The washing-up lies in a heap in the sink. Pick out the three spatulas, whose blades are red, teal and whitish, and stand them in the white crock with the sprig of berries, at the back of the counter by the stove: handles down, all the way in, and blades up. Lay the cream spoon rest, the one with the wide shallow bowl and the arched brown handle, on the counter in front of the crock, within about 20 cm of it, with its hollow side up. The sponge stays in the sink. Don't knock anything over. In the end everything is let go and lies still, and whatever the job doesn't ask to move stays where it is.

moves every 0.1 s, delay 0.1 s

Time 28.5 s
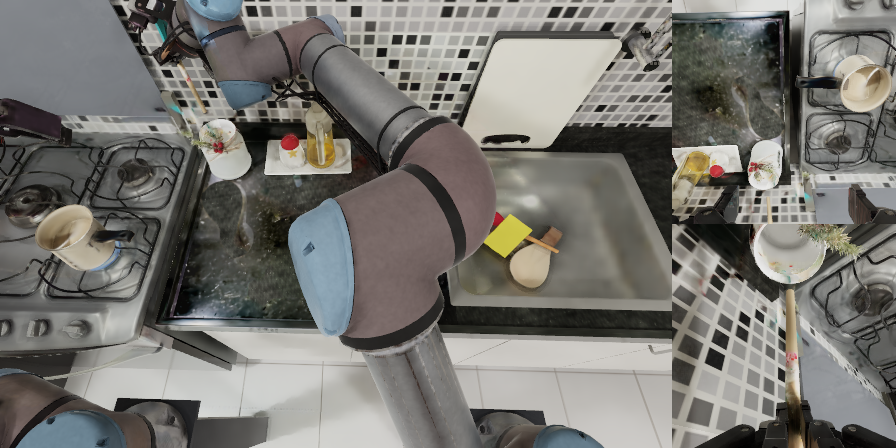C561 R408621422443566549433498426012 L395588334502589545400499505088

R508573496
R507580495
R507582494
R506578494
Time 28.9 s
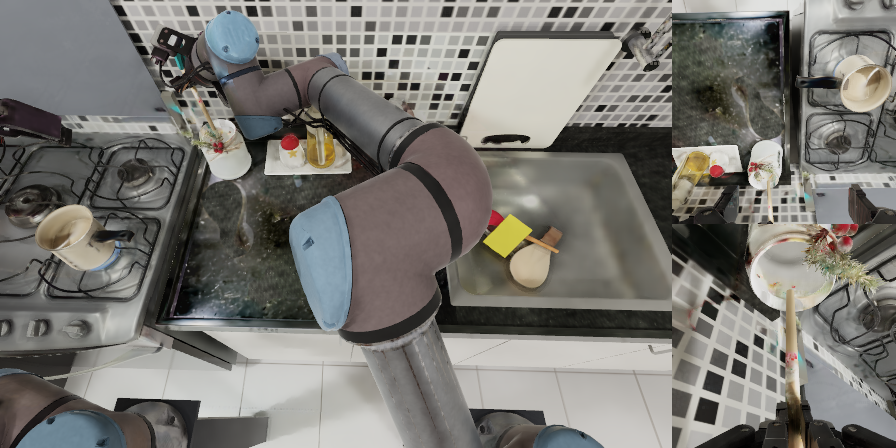C561 R410637421442564550433497426012 L395588334502589545400499505088

R506572494
R504559495
R504548495
R503537496
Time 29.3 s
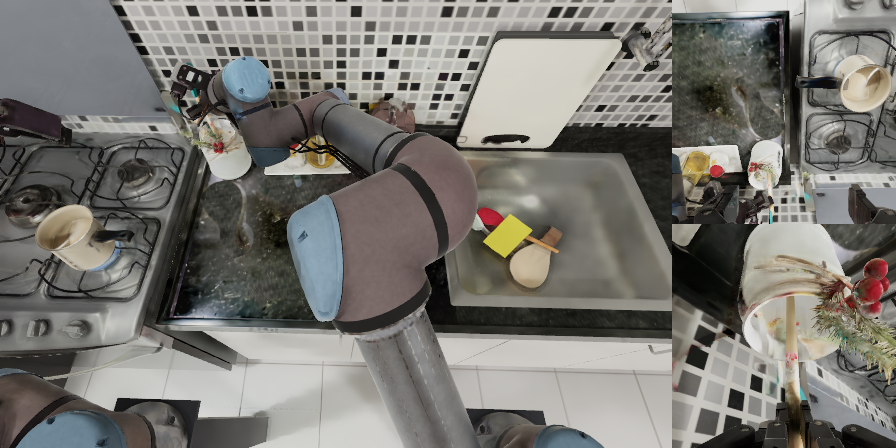C561 R411654420442564550433497426012 L395588334502589545400499505088

R502529497
R501520498
R501513498
R500507499500499500535
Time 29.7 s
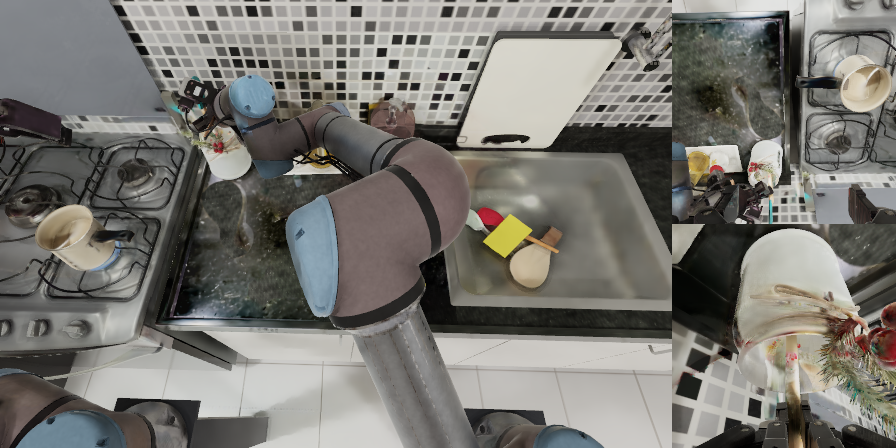C561 R411661419442564550433497426012 L395588334502589545400499505088

R500504499500499500535
R500502499500500500535
R500501499500500500535
R500501499500500500528
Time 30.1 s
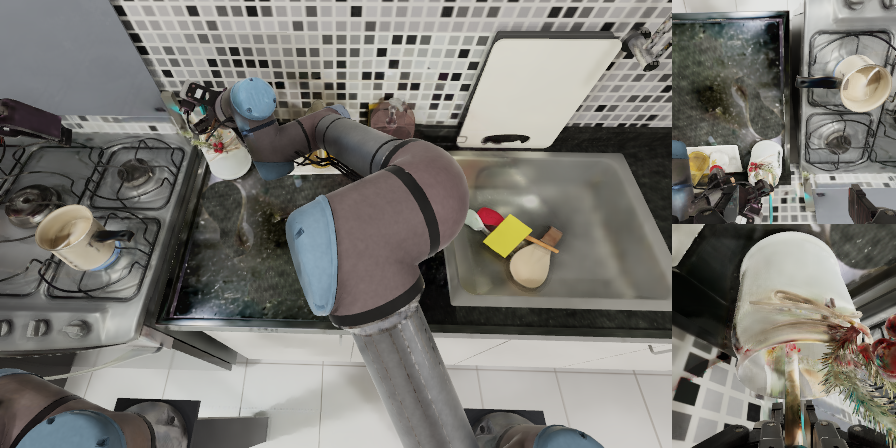C561 R411662419442564550433497426027 L395588334502589545400499505088

R500501500500500500514
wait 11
R505495496
R509491492
R524478480
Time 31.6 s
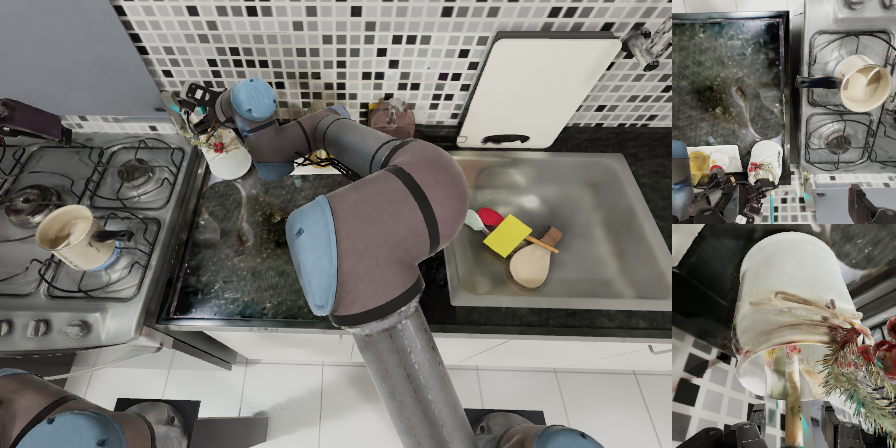C561 R412663419442564550433497426047 L395588334502589545400499505088

R538465471
R557467458497494496500
R573473449494489492500
R585482443492484489500
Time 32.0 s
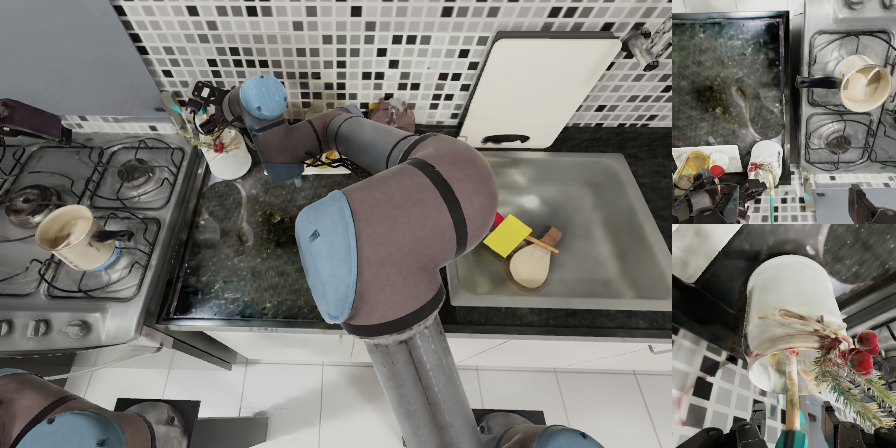C561 R420657412442565549434497425047 L395588334502589545400499505088

R592490439490481487500
R596495437490480485500
R597498436491479485500
R598499436491479484500
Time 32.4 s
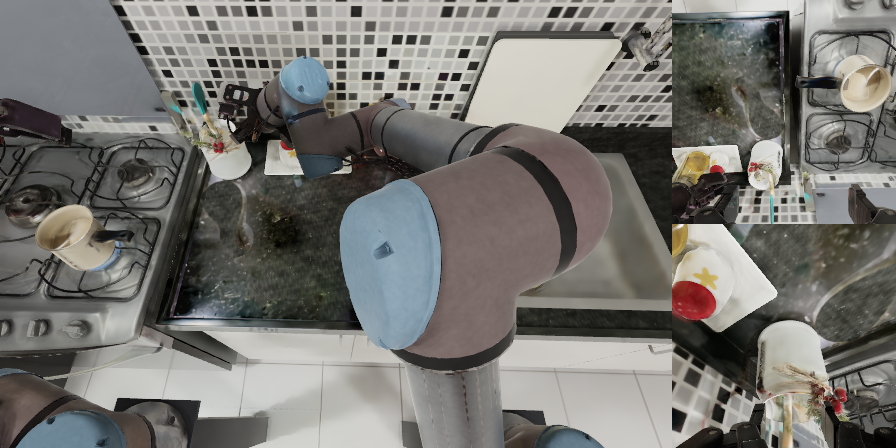C561 R441654399443575535445498416047 L395588334502589545400499505088

R599500436492479484500
R600501438493479483500
R601502440493478483500
R603504444494478482500
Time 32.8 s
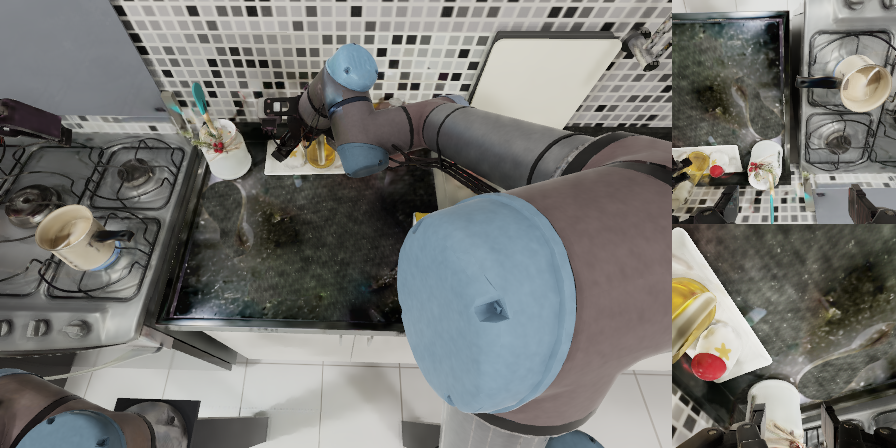C561 R465654384450584520460498408047 L395588334502589545400499505088

R605506448495478481500
R608508454496478481500
R610510459497478481500
R612513466497478481500
